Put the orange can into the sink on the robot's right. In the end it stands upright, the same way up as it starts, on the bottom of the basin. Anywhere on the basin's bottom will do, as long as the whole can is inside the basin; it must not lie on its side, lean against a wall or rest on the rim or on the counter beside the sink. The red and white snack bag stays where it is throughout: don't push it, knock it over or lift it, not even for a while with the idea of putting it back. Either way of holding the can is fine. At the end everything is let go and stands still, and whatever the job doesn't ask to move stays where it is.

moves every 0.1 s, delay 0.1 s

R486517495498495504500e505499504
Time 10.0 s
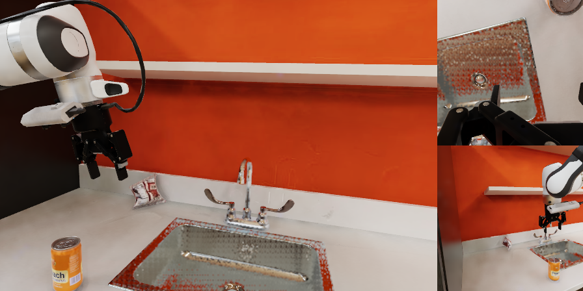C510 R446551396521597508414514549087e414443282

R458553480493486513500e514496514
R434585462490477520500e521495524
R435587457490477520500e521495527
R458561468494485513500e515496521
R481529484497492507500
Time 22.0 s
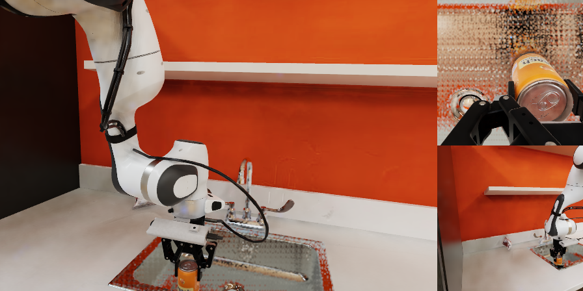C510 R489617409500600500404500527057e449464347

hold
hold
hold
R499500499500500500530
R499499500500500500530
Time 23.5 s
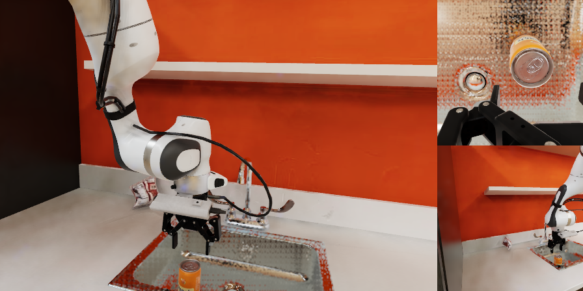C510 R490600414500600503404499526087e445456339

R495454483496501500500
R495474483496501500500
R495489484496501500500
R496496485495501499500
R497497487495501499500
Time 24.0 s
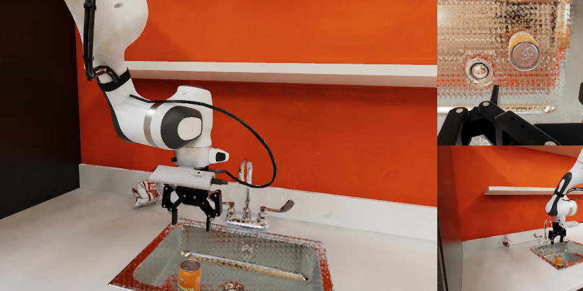C510 R489586413499600504403498526087e441450329

R497496488496501499500
R497495491497501500500
R498494494
R499495496
R500497498
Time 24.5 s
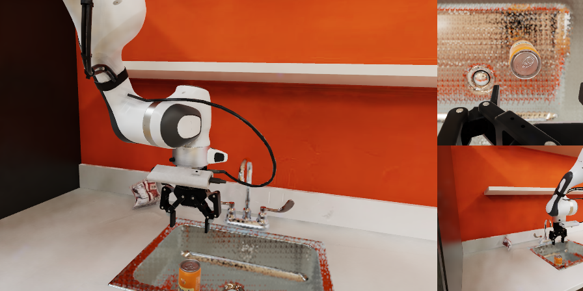C510 R488586410500600500404500526087e440449329

hold
hold
hold
hold
hold
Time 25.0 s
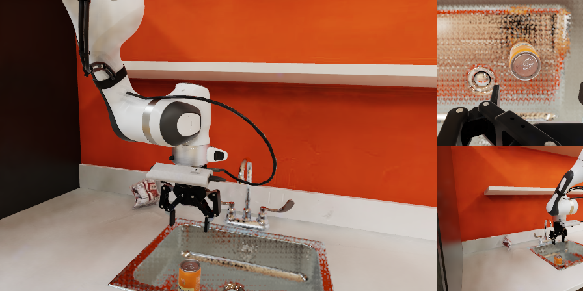C510 R488585409500600500404500527087e440449328

R500501502
hold
R500501502
hold
hold
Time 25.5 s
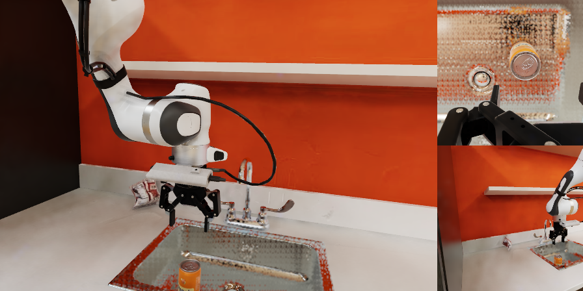C510 R488585409500600500404500527087e440449328

hold
hold
hold
hold
hold
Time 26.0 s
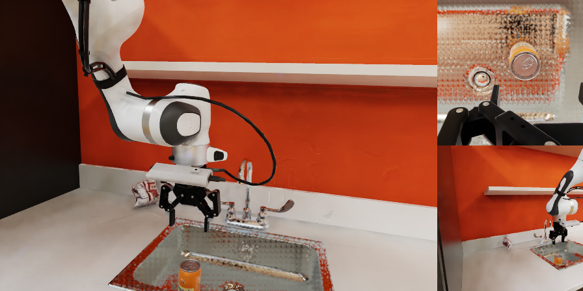C510 R488585409500600500404500526087e440449328

done
